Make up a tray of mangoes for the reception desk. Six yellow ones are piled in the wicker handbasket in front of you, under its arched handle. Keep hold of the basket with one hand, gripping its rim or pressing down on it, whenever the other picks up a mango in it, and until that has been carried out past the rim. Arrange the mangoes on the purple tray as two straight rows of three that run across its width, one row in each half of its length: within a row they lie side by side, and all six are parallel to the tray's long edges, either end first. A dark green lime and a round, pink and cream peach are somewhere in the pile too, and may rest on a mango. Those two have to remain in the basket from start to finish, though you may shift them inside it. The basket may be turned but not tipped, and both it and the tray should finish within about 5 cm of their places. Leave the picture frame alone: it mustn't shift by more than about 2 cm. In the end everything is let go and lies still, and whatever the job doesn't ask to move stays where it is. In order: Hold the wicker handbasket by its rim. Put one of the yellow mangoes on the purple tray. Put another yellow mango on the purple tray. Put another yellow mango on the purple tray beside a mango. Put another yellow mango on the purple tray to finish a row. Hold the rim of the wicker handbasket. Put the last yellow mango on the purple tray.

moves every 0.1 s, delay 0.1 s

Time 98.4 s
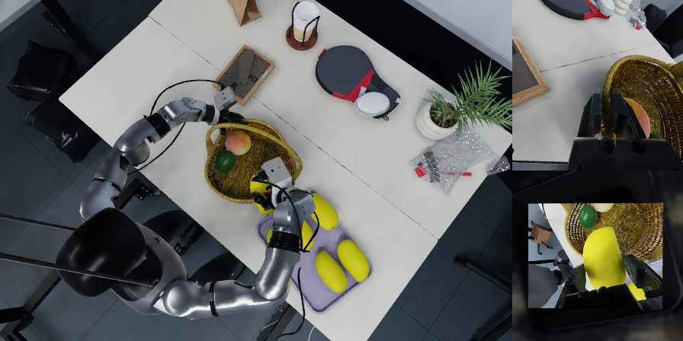C575 R507736300456583535585526545058e510693243 L496752355585552499524460412012e426716324

R508511466502495489490
R507514467502494490490
R510515466502495490490
R513516462502495490490
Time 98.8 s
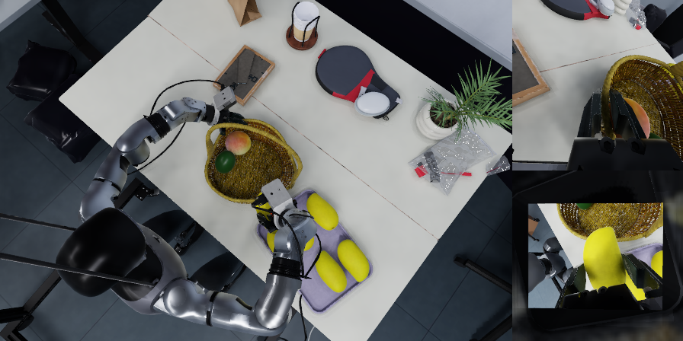C575 R511738288465586536585514550058e509692230 L496752355585552499524460412012e426716324

R507512475501496493490
R507511476498495495490
R511511472495496496490
R518514462493497496490
